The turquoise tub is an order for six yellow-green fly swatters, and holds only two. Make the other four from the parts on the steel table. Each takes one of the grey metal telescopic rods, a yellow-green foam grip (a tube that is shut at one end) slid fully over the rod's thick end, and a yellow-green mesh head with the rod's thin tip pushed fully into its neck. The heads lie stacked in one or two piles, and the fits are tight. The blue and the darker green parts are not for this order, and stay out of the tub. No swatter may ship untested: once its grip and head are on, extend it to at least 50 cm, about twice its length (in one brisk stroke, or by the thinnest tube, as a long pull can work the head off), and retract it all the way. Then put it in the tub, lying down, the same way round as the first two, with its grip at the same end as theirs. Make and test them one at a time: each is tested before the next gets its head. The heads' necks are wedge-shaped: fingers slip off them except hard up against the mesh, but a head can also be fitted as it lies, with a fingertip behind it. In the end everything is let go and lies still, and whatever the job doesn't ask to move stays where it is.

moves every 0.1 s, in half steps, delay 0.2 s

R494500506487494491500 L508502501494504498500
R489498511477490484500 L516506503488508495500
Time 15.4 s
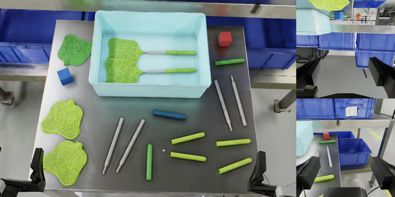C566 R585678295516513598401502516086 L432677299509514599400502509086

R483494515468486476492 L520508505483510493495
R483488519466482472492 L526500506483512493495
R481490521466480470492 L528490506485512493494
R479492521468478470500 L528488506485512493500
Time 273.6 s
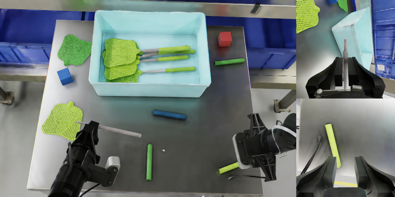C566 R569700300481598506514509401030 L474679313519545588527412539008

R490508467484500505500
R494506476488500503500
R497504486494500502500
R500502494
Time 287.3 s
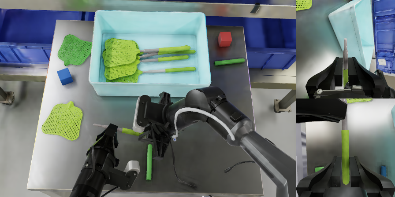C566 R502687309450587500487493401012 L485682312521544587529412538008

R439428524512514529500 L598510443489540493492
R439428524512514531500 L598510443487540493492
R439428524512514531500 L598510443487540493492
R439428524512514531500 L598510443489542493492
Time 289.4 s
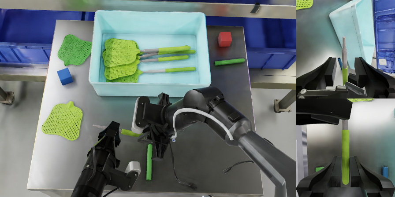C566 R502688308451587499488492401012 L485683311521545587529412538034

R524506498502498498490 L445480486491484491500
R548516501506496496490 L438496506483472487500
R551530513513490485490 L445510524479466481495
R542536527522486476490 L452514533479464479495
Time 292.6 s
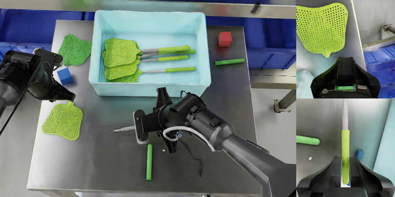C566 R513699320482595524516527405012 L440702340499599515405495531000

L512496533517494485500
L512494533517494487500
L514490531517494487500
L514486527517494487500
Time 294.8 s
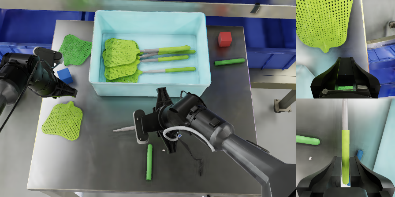C566 R513699321482595524516527405012 L442706346506598521404500527000

L542518465500512502500
L552508462500528502500
L552502468500540502500
L548502471500550502500
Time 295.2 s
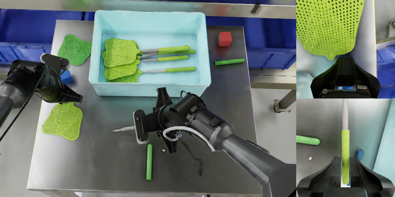C566 R513699320482595524516527405012 L446709342507598520405500531000

L548504469500552502500
L548504465500552500500
L545504461500552500500
L541504459500552500500
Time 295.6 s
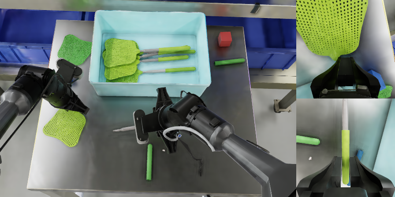C566 R513699320482595524516527405012 L453709338511598519416499553000

L539504455498552502500
L537506453498552502500
L535506450498552502500
L530508444496552500500
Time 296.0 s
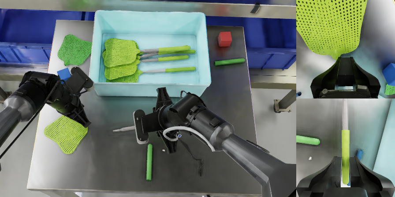C566 R513699320482595524516527405012 L458709333516597516434498575000

L528508440494552500500
L524508438494552502500
L522510434492552503500
L515510449492536503500
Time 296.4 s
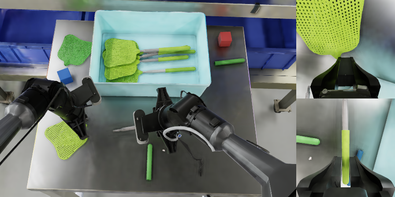C566 R513699321482595524516527405012 L462708327519597513457496590000

L510510463490520501500
L508496471492508497514
L508480471491504493507
L487476461495502482518
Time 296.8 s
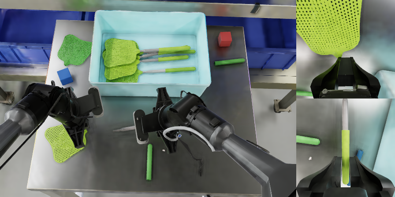C566 R513699321482595524516527405012 L464708322521597510475495597003

L469482454496502474512
L469494460495502478509
R492502501 L476498466497502478517
R484502501500498502490 L480500467497502480517
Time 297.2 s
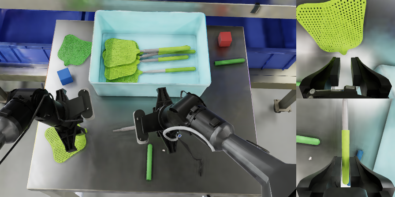C566 R513699321482595524516527405012 L461703319529595512476495597020

R480502499 L482500465495502480509
R478500501 L488500469493502480500
R478498501 L496502472491502483500
R478498503500496502490 L500508472489502485510
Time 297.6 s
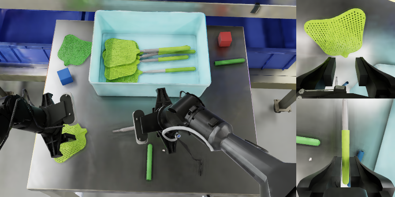C566 R512700320482595524516527405012 L455701316537591516476493597036

R476498504 L502510472489502485510
R474498502 L502512470489502483505
R476498500500496504490 L502512470489502483500
R478500497 L504512472489502483500
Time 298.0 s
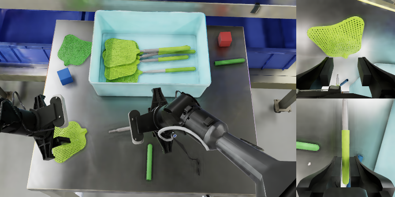C566 R509701321481595524517527405012 L452701315542589518475492597046

R482498499 L510510473487502485500
R486496501 L516508477487502487500
R488494503 L520508477485502489500
R488494501 L520508477485500489500
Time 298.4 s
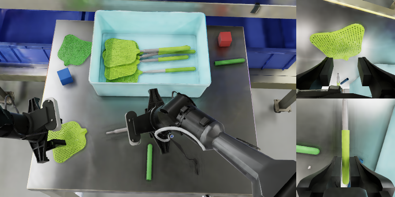C566 R508701320481595523518527405012 L450701314544588519476491597046

R488494501 L520508477485500489500
R488494501 L521508479485500489500
R490496503 L517508483487500491500
R494498500 L511508487490500495500
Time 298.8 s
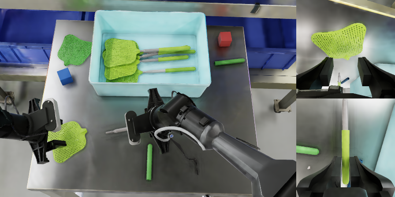C566 R508701321481595523518527405012 L451701313546587518476493597046

R496498500 L507506491494500496500
L504504496
hold
hold
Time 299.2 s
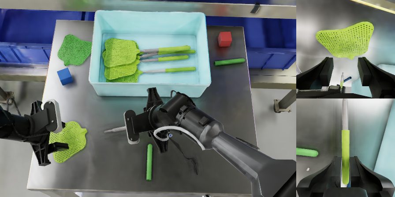C566 R507700321480595524518527405012 L452702311548586515475497597046

hold
hold
L496510506500486500500
L495520512500470500500
L491528519500462500500
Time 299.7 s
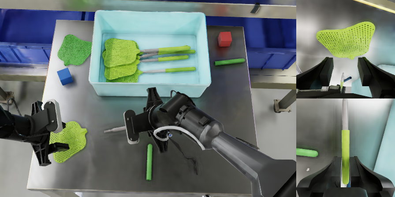C566 R507700321479595524518527405012 L452702311549586514475498597046

L490530527502460502500
R489504513508490499490 L493526517502476504500
R476506528516480501490 L492526507500488504500
R465510540522474505490 L491528493498498506500
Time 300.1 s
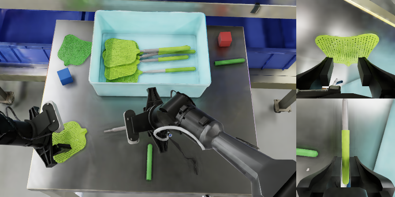C566 R507700321479595524518528406012 L452707312546586520458501591046

R461508547526470504490 L491530487496502506500
R472504536520478503490 L491530485494502506500
R474500534520480503490 L489536479493504509500
R476498532518482505490 L488542473489504509500
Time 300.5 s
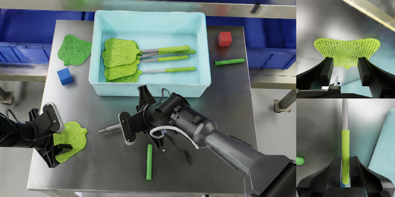C566 R501703326474592529530536412012 L452708312546586521455501589046

R474498534520482505490 L488546469489504509500
R482494527516486505490 L488546467487504509500
R484494525514490505490 L486548465487504509500
R486492525512492505490 L485550461485504509500
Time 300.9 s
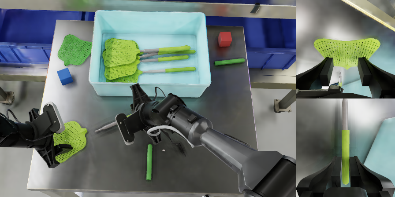C566 R498705329470589533539543419012 L452708312546586522456501590046

R488492525512492505490 L485552459485504511500
R488490525512492505490 L485554457483504511500
R488488527512492505490 L485558453483504511500
R488488527512494505490 L485560451481506511500
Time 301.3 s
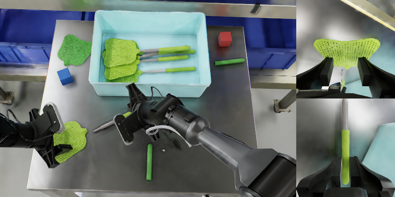C566 R496706331467588535544547423012 L452708312546586522456500590046

R492486523510496505490 L485558451481506511500
R495488516506500506490 L485556453481506511500
R499488514504502504490 L485558451481506511500
R501488514504502504490 L485558451481506511500
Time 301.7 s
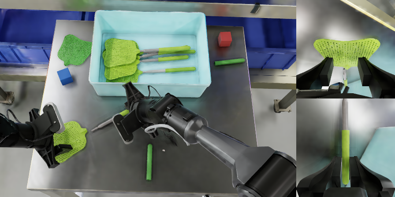C566 R494706333465586537547550427012 L452708312546586522456500590046

R501486512504502504490 L485558451481504511500
R503486512504502504490 L485558451481506511500
R501488510504502504490 L485558451481506511500
R501488508 L485558451481506511500
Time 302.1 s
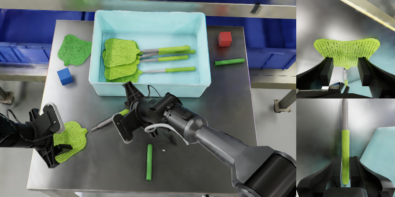C566 R494706334465586537546550427012 L452708312546586522456500590046

R498490504 L485558451481504511500
R500492502 L485558451481506511500
R500494500 L485558453481506511500
R500494500 L485556453481506511500
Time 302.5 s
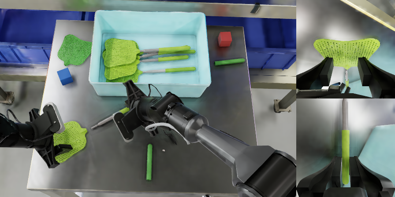C566 R494705335464585538545552427012 L452708312546586522456500590046

L485558451481506511500
L485558451481504511500
L485558451481504511500
L485558451481506511500
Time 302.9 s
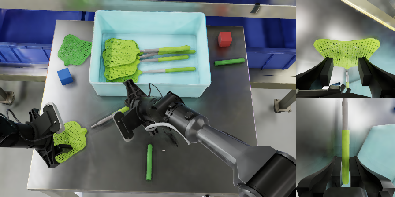C566 R494705335464585539545552428012 L452708312546586522456500590046

R496504498 L485558453481506511500
R492506497 L485556453481506511500
R487510493498498502490 L485558451481504511500
R481512491 L485558451481504511500
R483512493 L485558451481504511500
R487512493 L485558451481506511500
R491512493 L485556453481506511500
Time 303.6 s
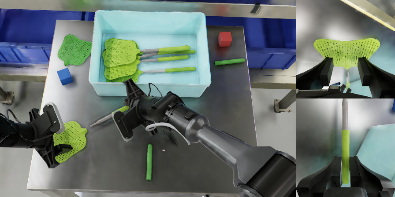C566 R493704335463584539544553428012 L452708312546586522456500590046

R492510495 L485556453481506511500
R492510495 L485558451481506511500
R492510495 L485558451481504511500
R494508496 L485558451481504511500
R496504498 L485558451481506511500
